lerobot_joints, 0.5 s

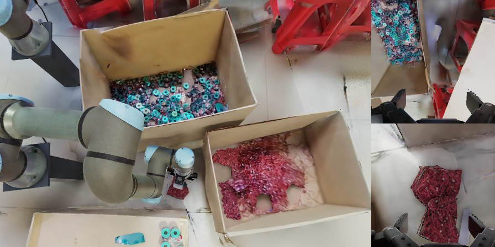R joints 72 -20 100 -170 -104 -85, 555 -364 66, -9 -22 -97, -93 36 0, 88. L joints 72 -126 111 -104 -83 -14, 377 318 825, 49 -2 -87, 3 100 0, 88. Camera 571 -405 1304, 3 25 -97, 99 -12 0
{"right_j1.pos": 72.5, "right_j2.pos": -20.2, "right_j3.pos": 100.2, "right_j4.pos": -169.7, "right_j5.pos": -103.9, "right_j6.pos": -85.5, "right_grip.pos": 100, "left_j1.pos": 72.0, "left_j2.pos": -126.2, "left_j3.pos": 111.0, "left_j4.pos": -103.7, "left_j5.pos": -83.0, "left_j6.pos": -13.8, "left_grip.pos": 100}

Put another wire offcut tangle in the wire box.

{"right_j1.pos": 72.2, "right_j2.pos": -17.0, "right_j3.pos": 99.2, "right_j4.pos": -172.6, "right_j5.pos": -104.2, "right_j6.pos": -85.7, "right_grip.pos": 100, "left_j1.pos": 72.0, "left_j2.pos": -126.2, "left_j3.pos": 111.0, "left_j4.pos": -103.7, "left_j5.pos": -83.0, "left_j6.pos": -13.8, "left_grip.pos": 100}
